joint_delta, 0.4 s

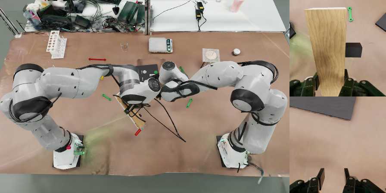R joints 64 16 -11 -130 9 145 27, 306 -92 85, -2 2 -100, 35 -94 -3, 42. L joints -48 3 -27 -125 11 106 -130, 161 123 215, 7 37 -93, 77 -61 -19, 45. Camera -300 28 1286, 45 0 -89, 0 -100 0

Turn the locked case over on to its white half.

R507533491506494522535499 L542475542419417682418460
